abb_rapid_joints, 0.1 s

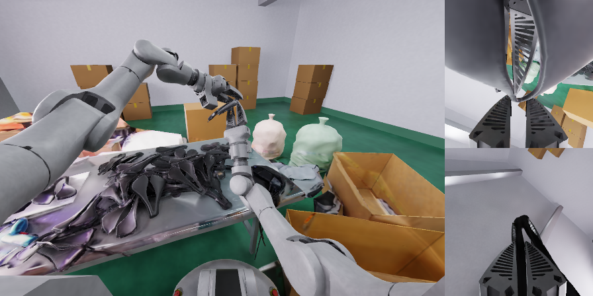R joints -60 13 -6 -56 117 -36 45, 462 -35 459, 68 7 73, 34 85 -40, 21. L joints 6 20 36 -56 88 -63 -9, 528 -50 467, 56 -72 -41, 48 69 -55, 37. Base. Camera -236 22 615, 89 -1 -46, -1 -100 0
T_ROB_R: MoveAbsJ [-60.0,12.8,-6.3,-56.4,117.4,-36.4,44.6], vmax, fine, tool0;
T_ROB_R: g_MoveTo 21.0;
T_ROB_L: MoveAbsJ [6.5,20.1,36.3,-55.8,88.0,-63.1,-8.7], vmax, fine, tool0;
T_ROB_L: g_MoveTo 36.5;
Set_base [0.0,0.0,0.0];

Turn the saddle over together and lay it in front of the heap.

T_ROB_R: MoveAbsJ [-60.5,15.0,-6.5,-54.1,117.3,-36.4,50.3], vmax, fine, tool0;
T_ROB_R: g_MoveTo 0.0;
T_ROB_L: MoveAbsJ [4.0,18.6,39.0,-55.4,89.7,-65.4,-9.0], vmax, fine, tool0;
T_ROB_L: g_MoveTo 0.0;
Set_base [-0.2,0.1,0.0];
